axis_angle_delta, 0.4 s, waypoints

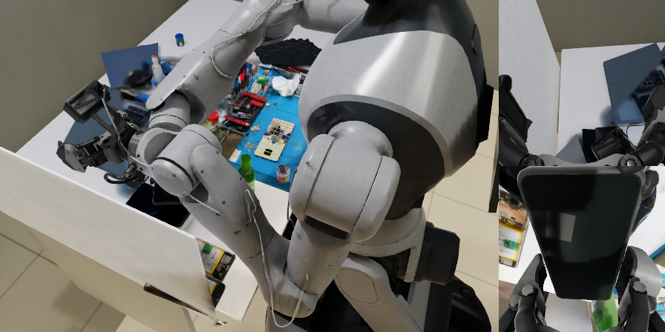R 362 142 91, 1 0 -100, 48 -88 1, 78. L 479 249 339, 97 -5 -23, -5 -100 0, 121. Camera -18 567 868, 27 -56 -78, -90 -44 0

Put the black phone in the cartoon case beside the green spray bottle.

right position: -6.1 0.6 -1.0; rotation: 0.07 0.08 -0.99 12.8; gripper: 5.8
left position: 0.0 0.0 -0.1; rotation: -0.55 0.78 -0.29 0.4
